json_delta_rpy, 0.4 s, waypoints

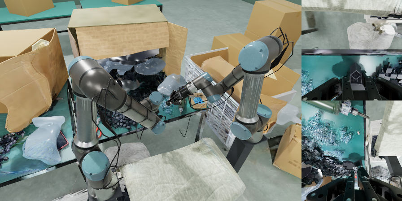R 346 -48 131, 18 76 -62, -98 18 -6, 10. L 351 100 39, 42 3 -91, -2 100 2, 31. Camera -512 412 1005, 70 -27 -66, -36 -93 0

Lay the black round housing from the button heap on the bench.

{"right": {"position": {"x": 0.2, "y": 0.1, "z": 0.0}, "grip": 0.00}, "left": {"position": {"x": 0.0, "y": 0.7, "z": -6.5}, "rotation": {"roll": 0.2, "pitch": -0.5, "yaw": 0.0}, "grip": 0.00}}
